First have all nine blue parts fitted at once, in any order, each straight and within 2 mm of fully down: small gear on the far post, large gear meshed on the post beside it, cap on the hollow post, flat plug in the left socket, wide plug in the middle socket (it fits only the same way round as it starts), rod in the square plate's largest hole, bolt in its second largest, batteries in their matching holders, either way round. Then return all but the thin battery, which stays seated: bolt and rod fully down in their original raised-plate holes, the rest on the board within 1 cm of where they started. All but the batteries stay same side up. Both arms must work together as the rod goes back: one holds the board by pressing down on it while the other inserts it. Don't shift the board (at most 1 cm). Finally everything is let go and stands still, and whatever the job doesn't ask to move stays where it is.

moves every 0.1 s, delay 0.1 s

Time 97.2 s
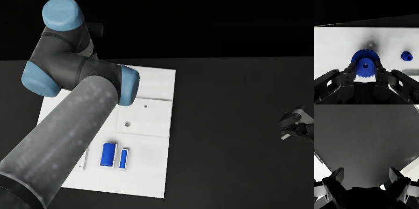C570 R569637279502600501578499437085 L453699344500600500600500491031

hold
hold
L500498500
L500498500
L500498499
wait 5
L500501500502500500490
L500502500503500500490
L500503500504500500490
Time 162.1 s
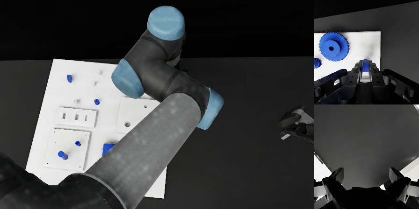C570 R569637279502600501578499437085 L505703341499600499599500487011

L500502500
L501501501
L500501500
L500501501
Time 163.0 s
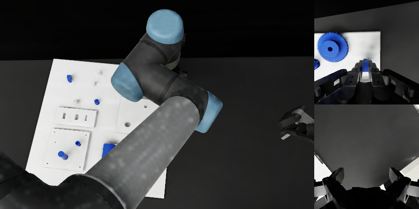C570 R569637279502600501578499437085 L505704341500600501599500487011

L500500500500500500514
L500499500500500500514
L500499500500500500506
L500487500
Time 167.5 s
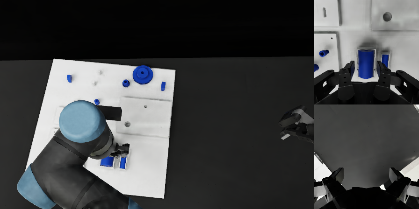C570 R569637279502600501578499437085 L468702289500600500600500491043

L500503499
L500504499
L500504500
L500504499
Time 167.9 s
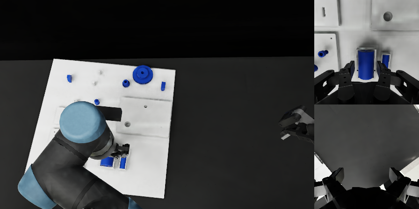C570 R569637279502600501578499437085 L468703289500600500600500491043

L500504499
L500503499
hold
hold
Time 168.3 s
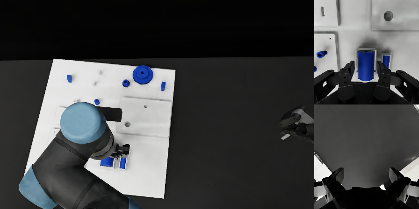C570 R569637279502600501578499437085 L468703289500600500600500491043

L500500499500500500460
L500499499500500500460
L500499500500500500460
L500499500500500500470
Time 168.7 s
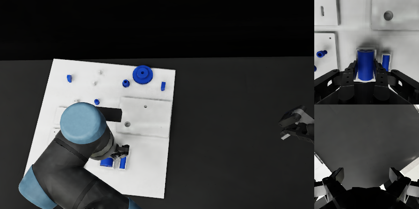C570 R569637279502600501578499437085 L468703289500600500600500491030

L500499500500500500470
L500499500500500500470
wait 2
L500498501
L500497502
L500495502
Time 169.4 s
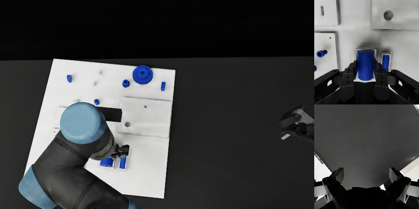C570 R569637279502600501578499437085 L468703289500600500600500491031

L500493501
L500492501
L500492501
L501493502
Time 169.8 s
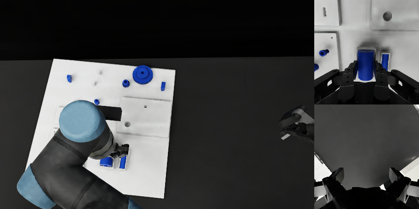C570 R569637279502600501578499437085 L468701289500600500600500491031

L501493502
L501493502
L500492501
L500473501
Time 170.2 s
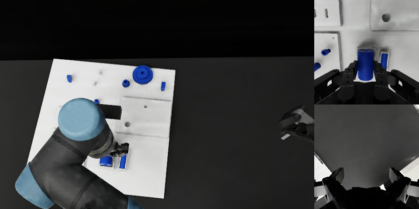C570 R569637279502600501578499437085 L468699289500600499600500491031

L500454501
L501462502
L501484502
hold
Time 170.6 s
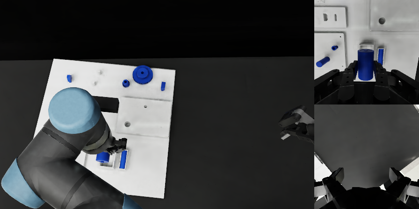C570 R569637279502600501578499437085 L468688289500600500600500491031

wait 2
L514507500
L544526495499497500490
L569542487499494500490
L563541483498494500490
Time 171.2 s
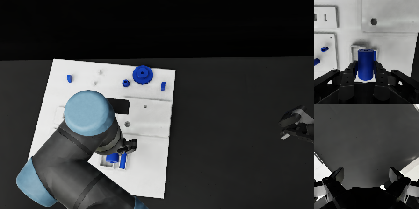C570 R569637279502600501578499437085 L477693289500600500600500493031

L533522489
L509507496
L500501499
L500501499
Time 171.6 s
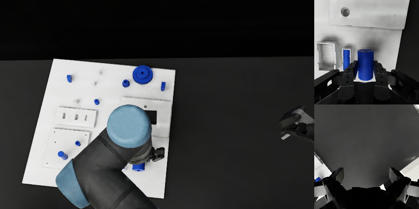C570 R569637279502600501578499437085 L489701286500600498600500497031

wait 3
L500502499
L500503499
L500503499
L500503500
L500503500
L500503500
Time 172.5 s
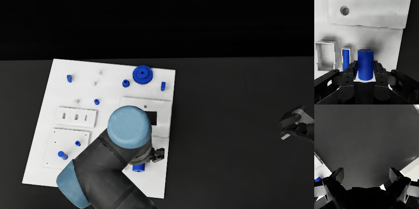C570 R569637279502600501578499437085 L489702285500600498600500497031

L500503499
L500503500
L500503500
L500502500
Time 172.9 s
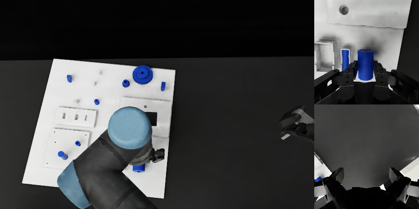C570 R569637279502600501578499437085 L489703285500600498600500497031

L500502500
L500502500
L500502500
hold
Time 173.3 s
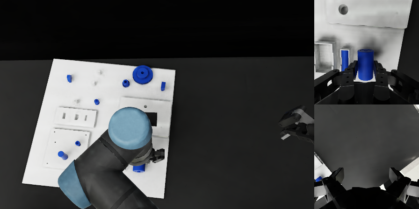C570 R569637279502600501578499437085 L489703285500600498600500497031

hold
hold
L500500500501501500514
L500500500501501500512
L500500500500500500512
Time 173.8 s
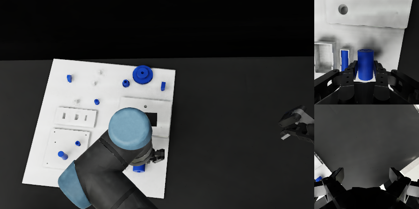C570 R569637279502600501578499437085 L489704285500600499600500496036

L500499500500500500507
L500490500
L499481500
L500480501500500500482
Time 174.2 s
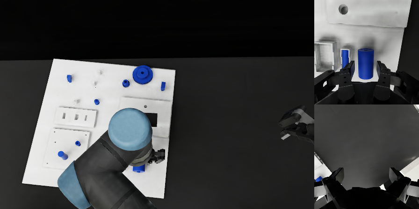C570 R569637279502600501578499437085 L489701285500600499600500496043

L500486501500500500482
L501493501500500500483
L500496501
L501498501
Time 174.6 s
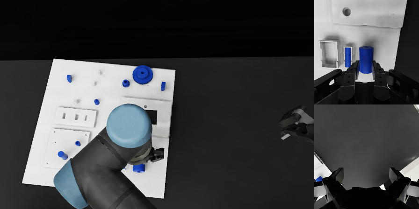C570 R569637279502600501578499437085 L489698285499600498600501496025

L501498501
L501498501
L501498502
L500498501
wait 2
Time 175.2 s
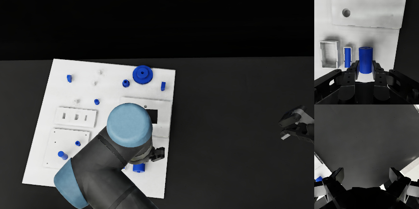C570 R569637279502600501578499437085 L489697285500600499600500496025

hold
L491501505
L468502515500501500500
L438503526501502499500
L415504531501503499500
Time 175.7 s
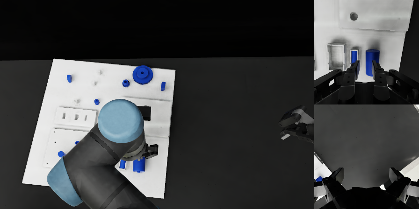C570 R569637279502600501578499437085 L479697290500600499600500495025

L406505526501504500500
L415506517500504501500
L441504508
L472503503
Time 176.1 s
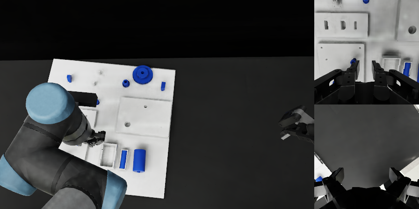C570 R569637279502600501578499437085 L451699296500600500600500491025

L493501501
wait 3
L500502500
L500504500
L500505500
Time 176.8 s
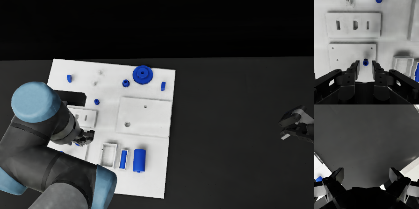C570 R569637279502600501578499437085 L447699297500600500600500491025

L500505500
L500505499
L499504499
L499504498
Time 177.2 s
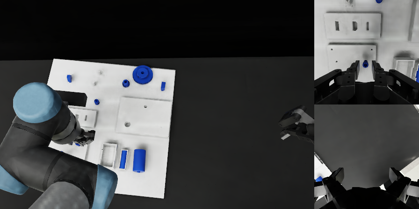C570 R569637279502600501578499437085 L447701297500600500600500491025

L499504499
L500504499
L500504499
L500504498
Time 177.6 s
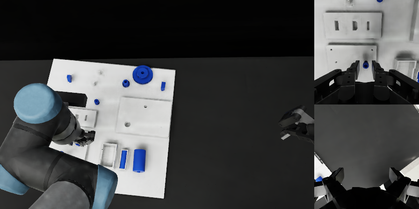C570 R569637279502600501578499437085 L447702297500600500600500491025

L500504498
L500504498
L500504499
L500504499
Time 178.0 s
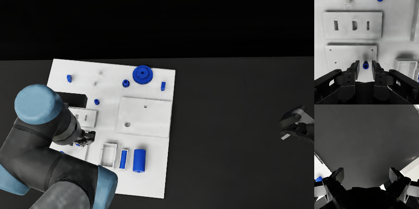C570 R569637279502600501578499437085 L447703297500600500600500491025

L500503498
L500502498
L500501498
L500500499500500500475
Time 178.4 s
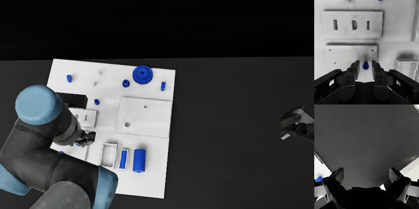C570 R569637279502600501578499437085 L447703297500600500600500491025

L500500499500500500475
L500499499500500500476
L500499499500500500489
L500499499500500500489
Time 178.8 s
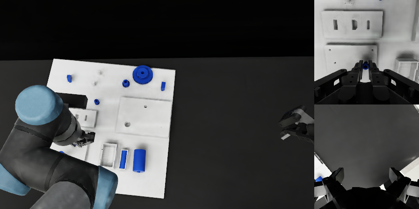C570 R569637279502600501578499437085 L447703297500600500600500491011

L500500500500500500489
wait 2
L500498501
L500497501
L500495501
L500494501
L500485501
L500477501
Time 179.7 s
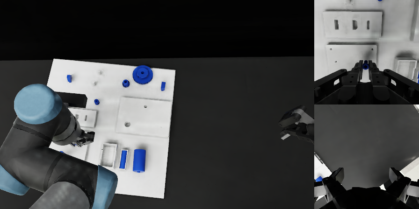C570 R569637279502600501578499437085 L447701297500600499600500491011

L500481502
L500491502
L500499502
L500499502
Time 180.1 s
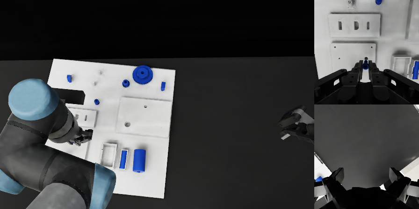C570 R569637279502600501578499437085 L447696297500600500600500491011

L500499502
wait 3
L512499511
L543498535
L583499561
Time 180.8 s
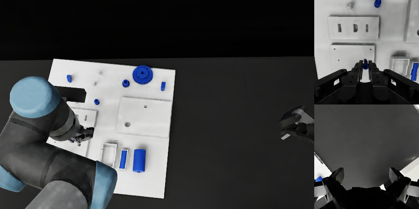C570 R569637279502600501578499437085 L449696300500600500600500491011

L612504570
L615509559
L586510536
L543506515
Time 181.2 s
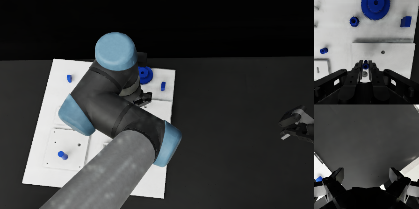C570 R569637279502600501578499437085 L490697325500600500600500491011

L511503502
L501501499
L501501499
hold
L501501498
L500501498
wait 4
L500501500
L500502500
L501503500
L501503500
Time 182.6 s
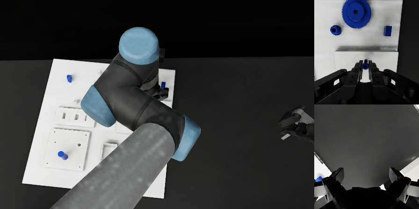C570 R569637279502600501578499437085 L492698325500600500600500491011

L500503500
L500503500
L500503500
L500503500
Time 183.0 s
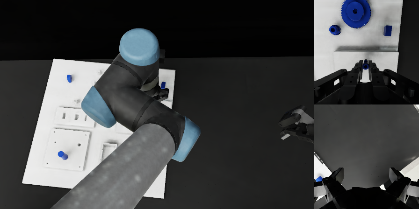C570 R569637279502600501578499437085 L492699325500600500600500491011

L500503500
L500503500
L500503500
L500502500
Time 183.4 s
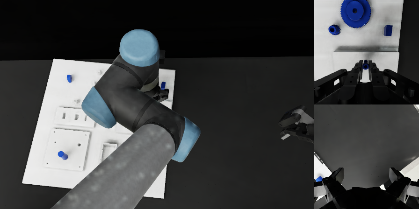C570 R569637279502600501578499437085 L492700325500600500600500491011

L500502500
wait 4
L500502500
L500503500
L500503500
L500503500
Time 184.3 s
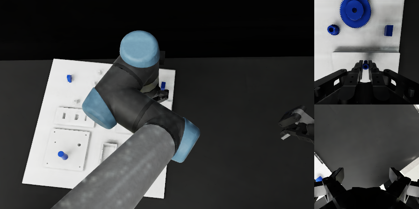C570 R569637279502600501578499437085 L492701325500600500600500491011

L500503500
L500502500
L500502500
L500502500
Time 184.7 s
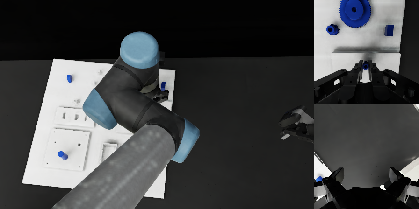C570 R569637279502600501578499437085 L492702325500600500600500491011

L500503500
L500503500
L500503500
hold
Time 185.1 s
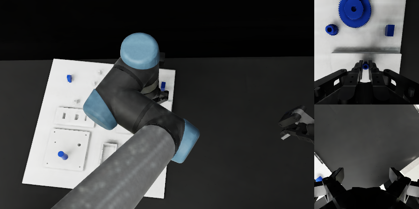C570 R569637279502600501578499437085 L492703325500600500600500491011

hold
hold
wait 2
L500500500500500500514
L500500500500500500514
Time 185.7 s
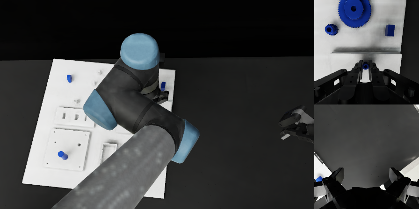C570 R569637279502600501578499437085 L492703325500600500600500491011

L500500500500500500514
L500499500500500500506
L500483500
L500467500
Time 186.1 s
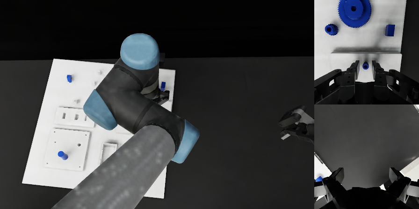C570 R569637279502600501578499437085 L492703325500600500600500491025

L501464501
L501474501
L501487502
L501492502
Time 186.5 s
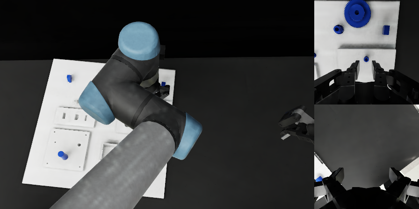C570 R569637279502600501578499437085 L492693325499600499600501491025

L501495502
L501496501
L501496501
L500497501
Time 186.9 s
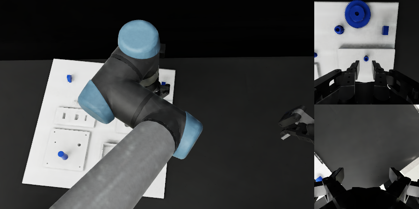C570 R569637279502600501578499437085 L492693325500600499600500491025

L500498501
hold
L486498495
L449496480
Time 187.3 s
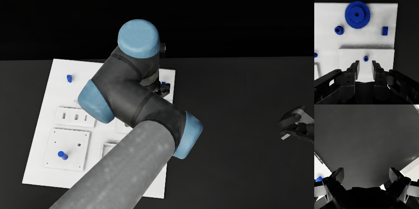C570 R569637279502600501578499437085 L492692325500600500600500491025

L406496457
L379498433
L379504418
L400509419
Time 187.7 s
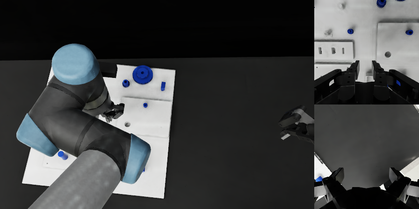C570 R569637279502600501578499437085 L454691303500600500600500491025

L435509441
L471505472
L493502493
hold
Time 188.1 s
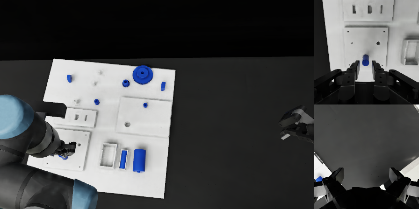C570 R569637279502600501578499437085 L438693288500600500600500491025

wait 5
L499504500
L499507500
L499508500
L500507500
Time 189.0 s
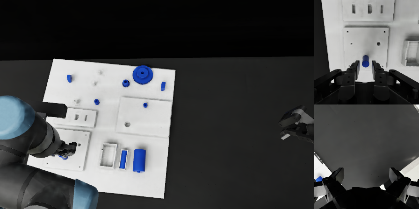C570 R569637279502600501578499437085 L438695288500600500600500491025

L500506500
L500506499
L500506499
L500505500
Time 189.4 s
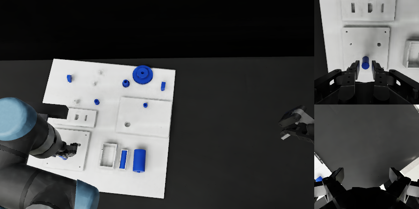C570 R569637279502600501578499437085 L438697288500600500600500491025

L500505500
L500504500
L500503500
L500502500
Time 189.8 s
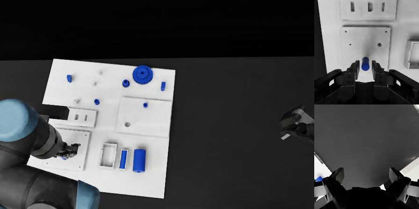C570 R569637279502600501578499437085 L438699288500600500600500491025

L500503500
L499503499
L499503499
L500503499
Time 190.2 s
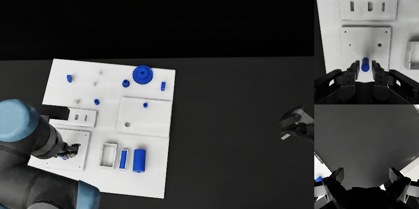C570 R569637279502600501578499437085 L438699288500600500600500491025

L500503500
L500504500
L500504500
L500504500
